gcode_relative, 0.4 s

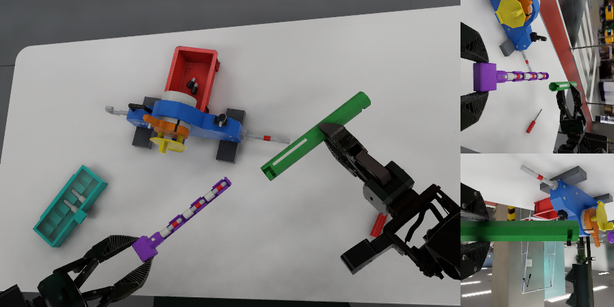R 520 -217 160, 73 66 -17, 14 10 99, 27. L 305 88 166, 58 -69 -42, -77 -64 0, 38. Camera 308 -204 862, 23 20 -95, 5 -98 -20

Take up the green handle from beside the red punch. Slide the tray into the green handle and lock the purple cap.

T1 G91 G1 X3.4 Y35.7 Z5.7 A4.9 B-6.9 C0.2 S0.4
T2 G91 G1 X0.0 Y0.2 Z0.0 A0.0 B0.1 C0.1 S0.0
